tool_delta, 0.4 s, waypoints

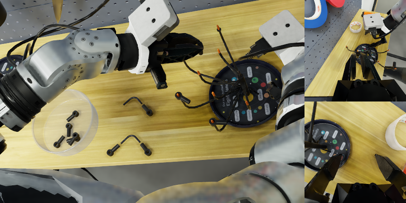R 4 681 351, -17 87 46, 89 -7 45, 82. L -134 567 364, 72 63 30, 36 4 -93, 10. Camera 697, -30 85 43, 94 33 0

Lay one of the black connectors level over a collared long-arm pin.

R497500500499498501501 L522499507511519491494
